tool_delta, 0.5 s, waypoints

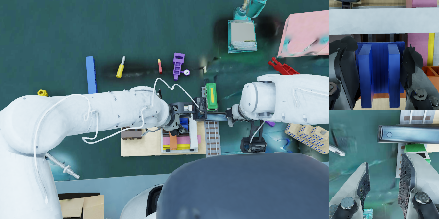R 232 910 214, -5 100 1, -100 -5 -4, 26. L 64 939 203, 50 86 1, 3 0 -100, 35. Camera 1050, 0 97 26, 100 0 0

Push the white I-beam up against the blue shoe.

R503525524457500501474 L500500500500500500494
